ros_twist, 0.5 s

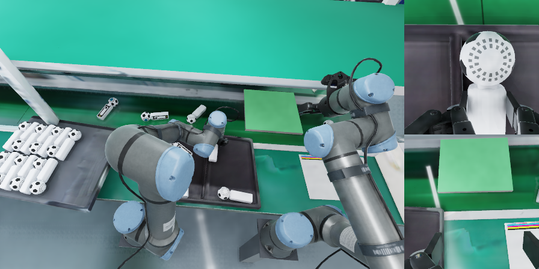R 382 -363 418, 48 1 -88, -1 -100 -1, 87. L 433 -6 56, 20 -1 -98, -6 -100 0, 42. Camera -181 36 1039, 57 2 -82, 7 -100 2

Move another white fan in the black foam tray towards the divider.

right_twist: {linear: {x: 0.000, y: 0.000, z: 0.000}, angular: {x: 0.00, y: 0.00, z: 0.00}}
right_gripper: {position: 0.087}
left_twist: {linear: {x: 0.002, y: 0.006, z: -0.007}, angular: {x: 0.00, y: 0.00, z: 0.00}}
left_gripper: {position: 0.002}
